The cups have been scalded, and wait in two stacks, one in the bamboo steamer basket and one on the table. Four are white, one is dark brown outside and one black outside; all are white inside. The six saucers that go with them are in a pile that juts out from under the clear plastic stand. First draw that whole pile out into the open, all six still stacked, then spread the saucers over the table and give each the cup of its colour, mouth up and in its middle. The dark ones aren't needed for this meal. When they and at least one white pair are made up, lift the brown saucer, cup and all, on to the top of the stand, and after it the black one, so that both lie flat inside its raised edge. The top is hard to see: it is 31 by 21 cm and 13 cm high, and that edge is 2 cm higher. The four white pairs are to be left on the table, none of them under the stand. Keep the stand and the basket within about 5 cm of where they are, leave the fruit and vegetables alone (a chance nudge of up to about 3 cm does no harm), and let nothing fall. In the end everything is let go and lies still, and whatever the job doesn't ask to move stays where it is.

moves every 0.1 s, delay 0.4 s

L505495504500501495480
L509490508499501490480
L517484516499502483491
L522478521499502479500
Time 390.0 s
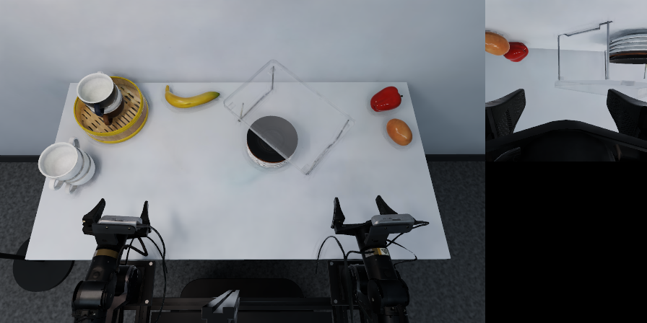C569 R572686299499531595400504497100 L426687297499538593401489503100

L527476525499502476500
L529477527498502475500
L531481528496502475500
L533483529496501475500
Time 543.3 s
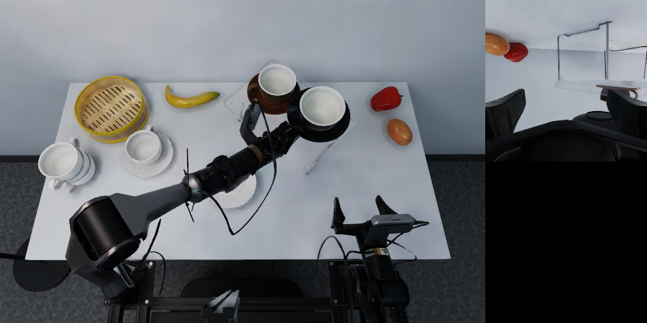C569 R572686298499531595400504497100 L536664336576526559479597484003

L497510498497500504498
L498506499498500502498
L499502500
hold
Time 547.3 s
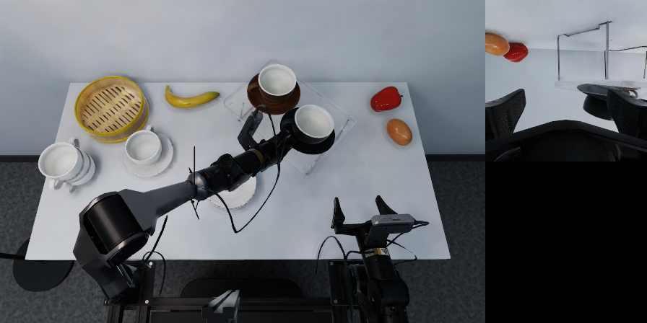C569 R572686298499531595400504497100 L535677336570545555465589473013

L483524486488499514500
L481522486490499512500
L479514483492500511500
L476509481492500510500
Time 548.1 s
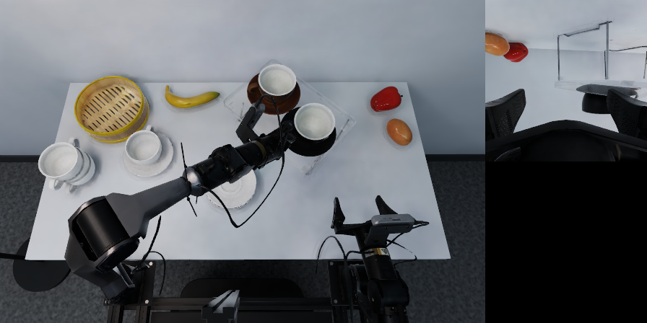C569 R572686298499531595400504497100 L531671333565556552456583465011

L481522484491500510500
L486528487491500510500
L489533489491500510500
L490533490492500510500
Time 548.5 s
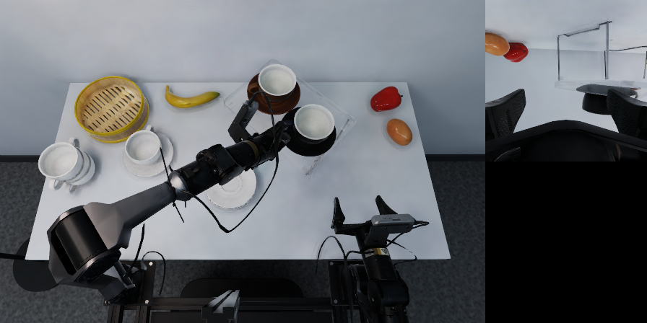C569 R572686298499531595400504497100 L526664330565556552455583466011

L490533491492500509500
L490533490491500509500
L492528492493500508500
L495520494495500506500
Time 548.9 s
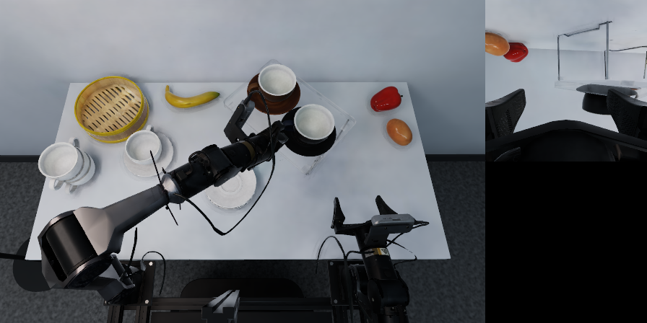C569 R572686298499531595400504497100 L525663329564557552455582466011

L497513497497500504500
L499508499
L500505500
L501502500
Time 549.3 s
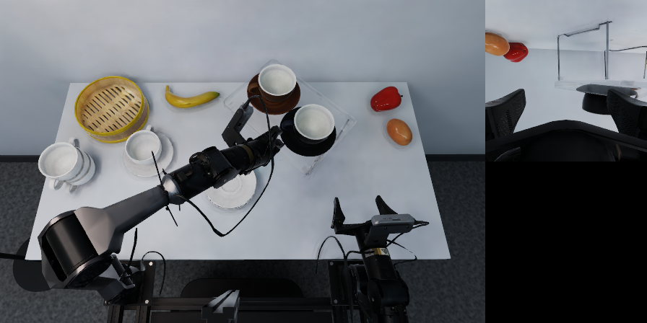C569 R572686298499531595400504497100 L523669327561563548450578461011

hold
hold
hold
hold
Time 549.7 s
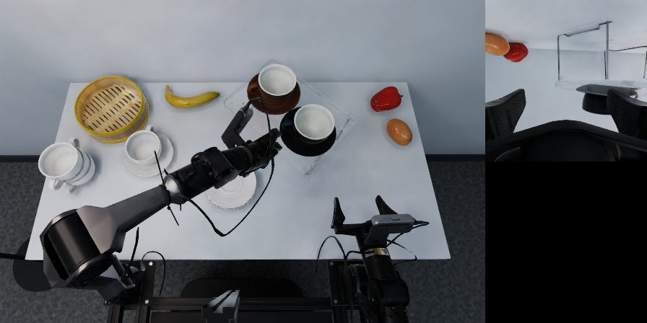C569 R572686298499531595400504497100 L522671327559565547449576460011

L494512504498499503490
L488525507495497506490
L482536510492496509500
L478542511491495511500
L479538510492495510500
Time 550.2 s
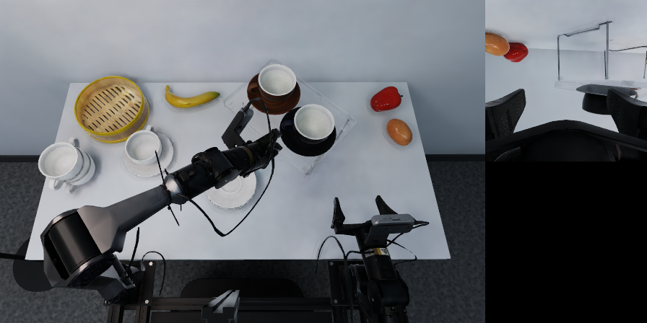C569 R572686298499531595400504497100 L522672327559566547448575459001

L479538509491495509500
L479538510491494509500
L479537510492495509500
L480538509492495508500
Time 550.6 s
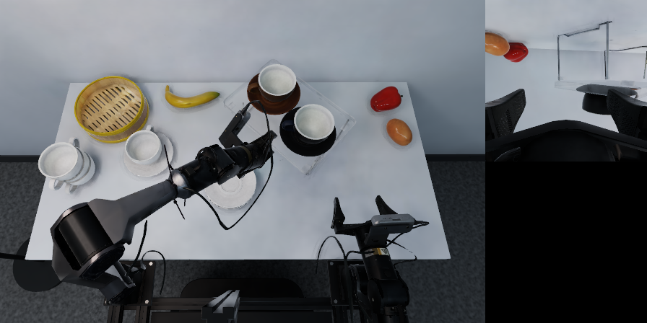C569 R572686298499531595400504497100 L517684329550575543443566451000

L482538509492495508500
L486529507494496506500
L492527505496498503500
L497527506
